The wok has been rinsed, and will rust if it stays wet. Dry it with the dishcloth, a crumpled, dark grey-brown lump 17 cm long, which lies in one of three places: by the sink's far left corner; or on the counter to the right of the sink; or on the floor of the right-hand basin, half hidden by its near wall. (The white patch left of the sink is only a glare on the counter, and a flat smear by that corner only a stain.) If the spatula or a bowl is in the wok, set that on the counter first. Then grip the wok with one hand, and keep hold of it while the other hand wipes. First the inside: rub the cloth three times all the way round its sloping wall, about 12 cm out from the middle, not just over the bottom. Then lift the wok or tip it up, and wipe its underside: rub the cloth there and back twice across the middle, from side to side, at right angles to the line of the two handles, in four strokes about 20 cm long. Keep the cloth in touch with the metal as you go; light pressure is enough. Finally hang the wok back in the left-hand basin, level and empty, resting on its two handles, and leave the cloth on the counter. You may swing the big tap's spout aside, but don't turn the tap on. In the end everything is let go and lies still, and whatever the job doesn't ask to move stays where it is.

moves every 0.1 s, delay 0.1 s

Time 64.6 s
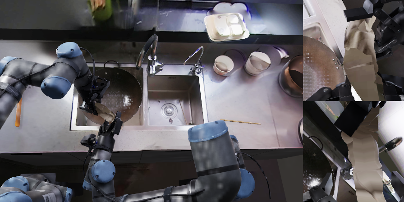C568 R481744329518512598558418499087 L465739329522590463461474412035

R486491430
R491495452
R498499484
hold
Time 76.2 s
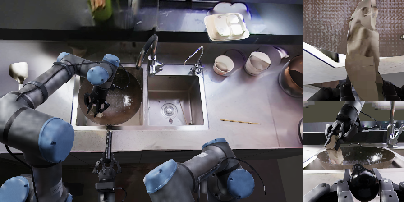C568 R473786292497499600600500503037 L449784338465573441590508456034

L493499505521491505490
L490497507526488506490
L489494508531484506490
L488491508534481505490
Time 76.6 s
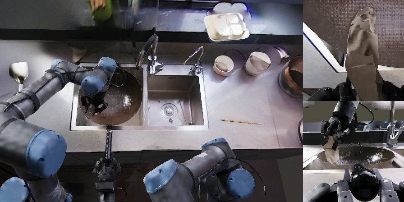C568 R473786292497499600600500503037 L446784340466586461593525475034

L487488508537479504490
L486485507537478502490
L486482505536477500490
L487481503533477498490
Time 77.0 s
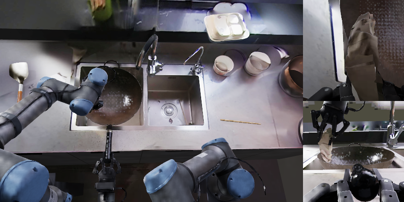C568 R473786292497499600600500503037 L441779343469595494594531514034

L487481501530479496490
L489483500525482496490
L491486498519487496490
L494491499512491498490
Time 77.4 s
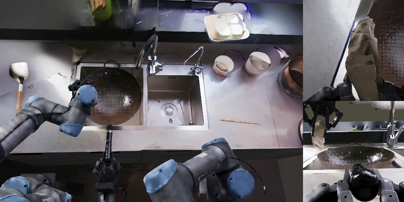C568 R473786292497499600600500503037 L437773343472594519588517544034

L497495499505497499490
hold
hold
hold
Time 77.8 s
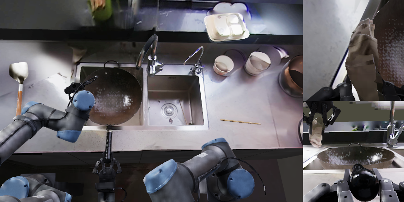C568 R473786292497499600600500503037 L436772343472594522587515547033

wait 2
L497502504501499499490
L487510512503496499490
L473520522506493499490
L458529529508489500490
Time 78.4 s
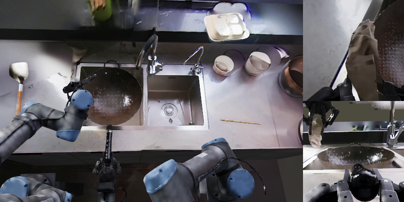C568 R473786292497499600600500503037 L432774347473593525585512551033

L447532531509487500490
L440532528510486500490
L438529521510486501490
L442524514509487501490
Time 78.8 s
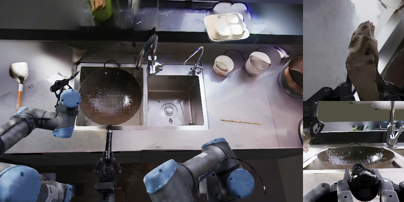C568 R473786292497499600600500503037 L412785357468589531575504566033

L453518507507490502490
L469512502505494501490
L486506499502497501490
L496502499
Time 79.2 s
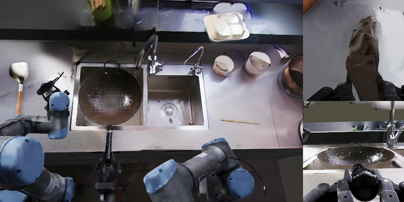C568 R473786292497499600600500503037 L399790359463586535569500573033

hold
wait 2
L501502500
L500503500
L500504500
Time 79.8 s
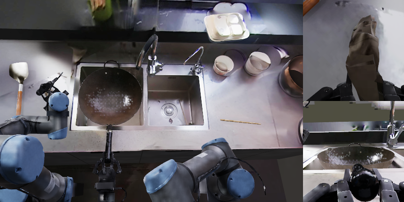C568 R473786292497499600600500503037 L399790359463587534568500573033

L500503500
L500504499
L500504499
L500504499
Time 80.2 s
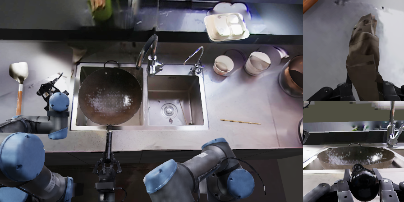C568 R473786292497499600600500503037 L399791359463586534568500573033

L500504499
L500504499
L500504499
L500504499
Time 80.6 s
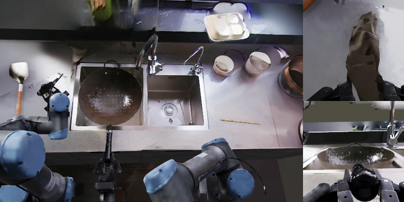C568 R473786292497499600600500503037 L399792359463586534568500573033

L500504499
L500504499
L500503499
L500504499
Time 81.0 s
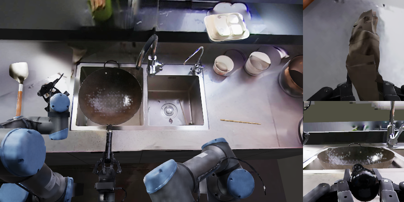C568 R473786292497499600600500503037 L399793359463586534568500573033

L500504499
L500504499
L500504499
L500504499
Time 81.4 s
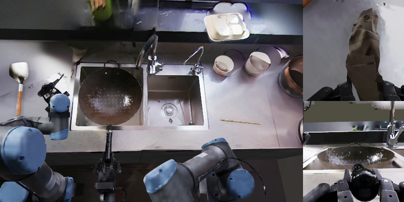C568 R473786292497499600600500503037 L399794359463586534568500573033

L500504499
L500504499
L500504499
L500504499
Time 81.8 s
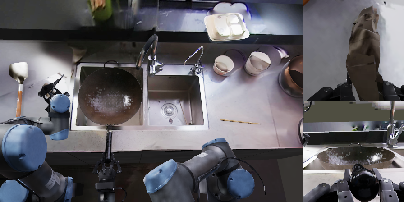C568 R473786292497499600600500503037 L399795359463586534568500573033

L500504499
L500503499
L500503499
L500502499
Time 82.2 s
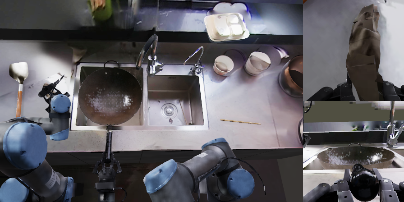C568 R473786292497499600600500503037 L399796359463586534568500573033

L500503499
L500503499
L500503499
L500502499
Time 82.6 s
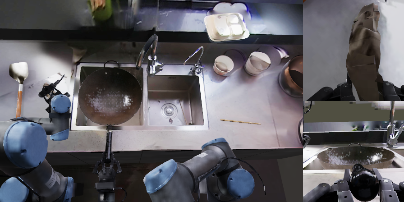C568 R473786292497499600600500503037 L399796359463586534568500573033

L500502499
L500503499
L500503499
L500502500
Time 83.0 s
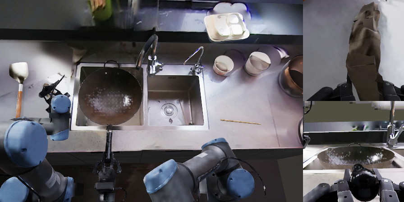C568 R473786292497499600600500503037 L399797359463587534568500573033

L500502500
L500502500
L500502500
hold
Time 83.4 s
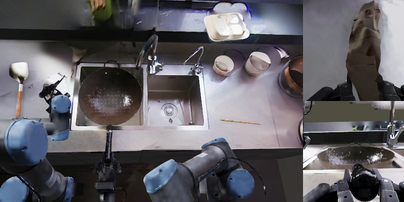C568 R473786292497499600600500503037 L399797359463587534568500573033

L500502500
L500502500
L500502500
L500502499
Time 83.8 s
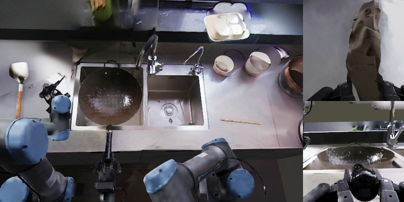C568 R473786292497499600600500503037 L399798359463587534568500573033

L500502499
L500502499
L500502500
L500502500
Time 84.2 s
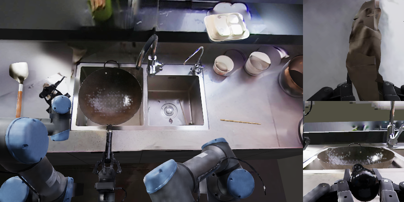C568 R473786292497499600600500503037 L399798359463587534568500573033

L500502500
L500500500
hold
L500499500
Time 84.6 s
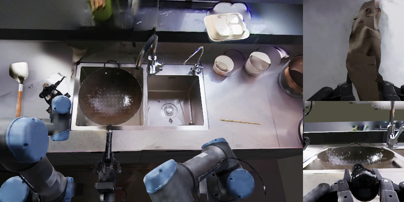C568 R473786292497499600600500503037 L399798359463587534568500573033

hold
hold
hold
hold
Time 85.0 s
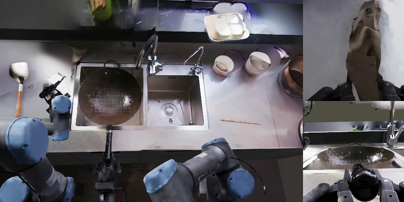C568 R473786292497499600600500503037 L399798359463587534568501573033

L500499501501500500533
L500498500501500500533
L500498500501500500540
L500498499500500500540
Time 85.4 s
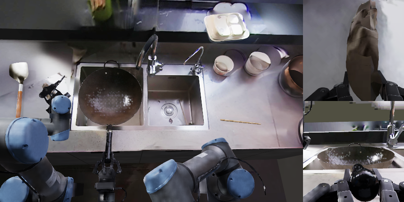C568 R473786292497499600600500503037 L399798359463586535568500573052

L500483499500500500536
L500467499500500500525
L497460503500500500513
L495464506
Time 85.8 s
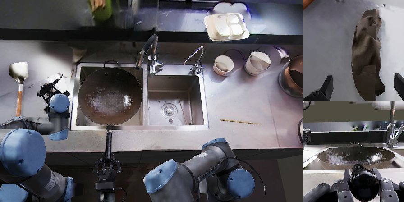C568 R473786292497499600600500503037 L399789359463586534568500573088

L493468508
L493468507
L495480505
L498491502
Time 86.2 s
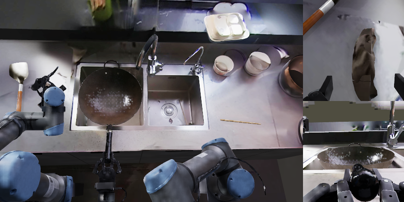C568 R473786292497499600600500503037 L397778361463586534568500573088

hold
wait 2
L500501501498503500500
L499502503496505501500
L498503505493509502500
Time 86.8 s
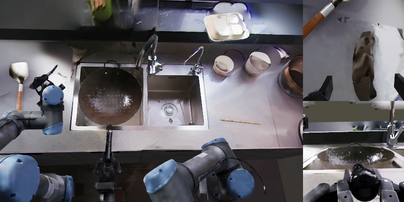C568 R473786292497499600600500503037 L397778362464587534570502571088

L498503506492511503500
L498504506490514503500
L498505506488515503500
L497505507487517502500
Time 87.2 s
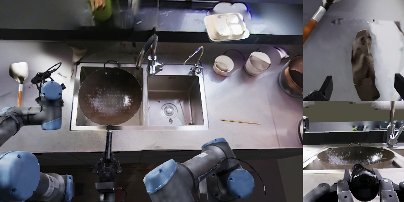C568 R473786292497499600600500503037 L396779364466589529580512558088

L496505508486520502500
L496505508485522502500
L496505508484523502500
L496504508483524501500
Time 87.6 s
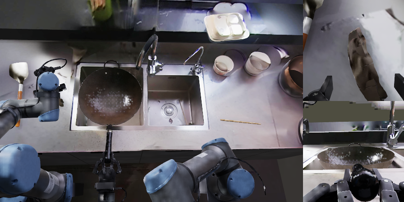C568 R473786292497499600600500503037 L395781367470593520592523532088

L495503508483526500500
L495503508483527499500
L495503507484527498500
L495502506484527497500
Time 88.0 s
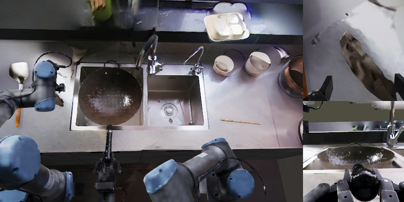C568 R473786292497499600600500503037 L393782369475596509597525496088

L495501505485527496500
L495500505486527495500
L495499505487527494500
L495498504487526494500
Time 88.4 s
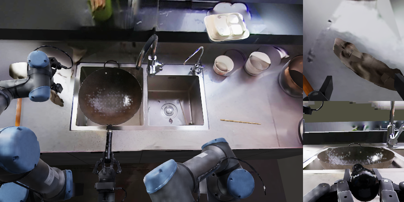C568 R473786292497499600600500503037 L391782371483598499590516459088

L495498503488525494500
L495498503489523493500
L496498503491522493500
L496497502492520493500
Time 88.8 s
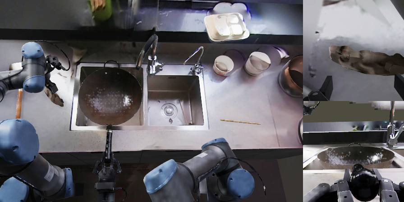C568 R473786292497499600600500503037 L390781372489599489575501433088

L497497501493518493500
L497497501494516493500
L498498502495513494500
L498498501496511496500
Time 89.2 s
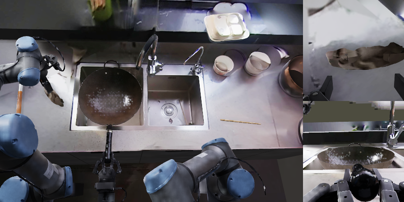C568 R473786292497499600600500503037 L389779373494598484558490419088

L498499501497508497500
L499500500498505498500
hold
hold
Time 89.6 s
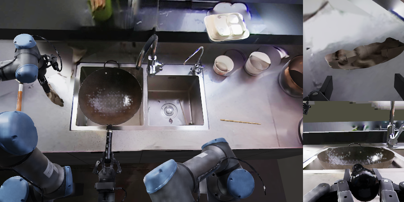C568 R473786292497499600600500503037 L389779373496598481552486416088

hold
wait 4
L500500501499503498500
L499501501498506497500
L499502501496510495500
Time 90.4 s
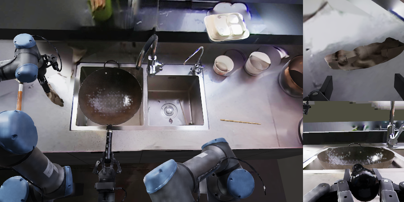C568 R473786292497499600600500503037 L388779373497598480549484414088

L499504501495513493500
L499504502495516491500
L499505502495518489500
L498504501495520488500
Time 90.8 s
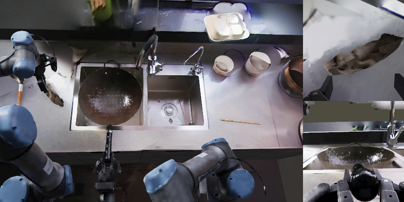C568 R473786292497499600600500503037 L388781374503597474531475408088

L498504502494522486500
L498504502494523484500
L499504502495523483500
L499504502496523482500
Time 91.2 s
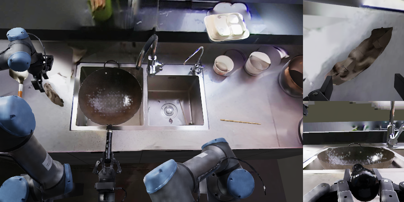C568 R473786292497499600600500503037 L387782375513593465498465406088

L498503502497523481500
L498503503498523480500
L498502502499522479500
L499501503500521479500
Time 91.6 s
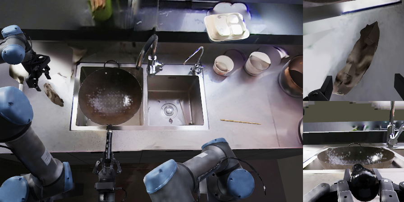C568 R473786292497499600600500503037 L387783375524587458464468413088

L498500502501520480500
L498500503502518480500
L498500502502517481500
L499500503502514482500
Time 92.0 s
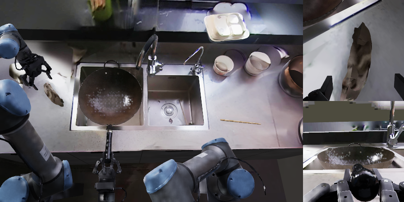C568 R473786292497499600600500503037 L386783376535581452438482424088

L499500502502513485500
L499500502502510487500
L499499502502509489500
L499499501502506492500
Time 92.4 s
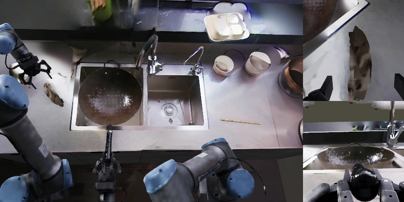C568 R473786292497499600600500503037 L386783377541576449426496433088

L500499501501504495500
L500500500
hold
hold
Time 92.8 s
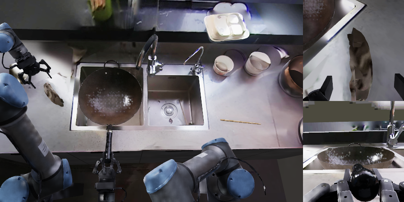C568 R473786292497499600600500503037 L386782378543574448423500436088

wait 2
L502516497
L506545490
L509557487
L507538490
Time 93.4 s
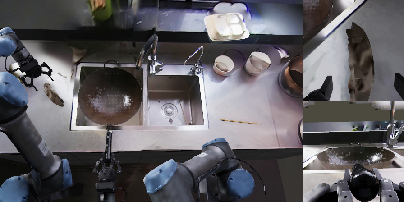C568 R473786292497499600600500503037 L387795375543574448423500436088

L503512497
hold
hold
hold
L501500500500500500460
